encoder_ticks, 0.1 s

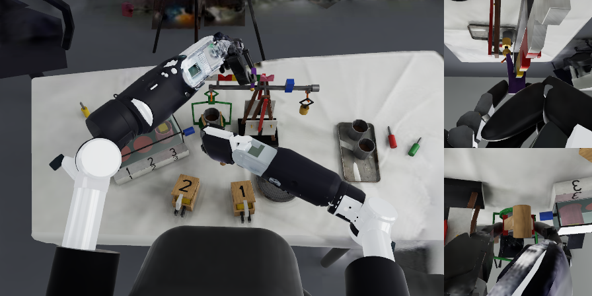R joints -61 -18 56 -76 107 -26 13, 466 22 89, 70 22 -68, -25 97 5, 37, tips 20 -5 149, 13 54 147, 0 30 93, -13 21 91, -33 33 93. L joints -109 19 -102 -39 70 39 -27, 529 -55 257, 12 -77 -62, 99 14 2, 15, tips 18 15 147, 29 57 136, 28 31 78, 40 30 74, 52 32 72. Camera 2 2 895, 48 1 -88, 1 -100 0
1351,1838,2687,1181,3261,1754,2191,37,20,-5,149,13,54,147,0,30,93,-13,21,91,-33,33,93,813,2267,889,1609,2848,2490,1739,15,18,15,147,29,57,136,28,31,78,40,30,74,52,32,72

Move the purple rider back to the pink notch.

1351,1838,2687,1181,3261,1754,2191,0,20,-5,149,13,54,147,0,30,93,-13,21,91,-33,33,93,813,2267,889,1609,2848,2490,1739,0,18,15,147,29,57,136,28,31,78,40,30,74,52,32,72
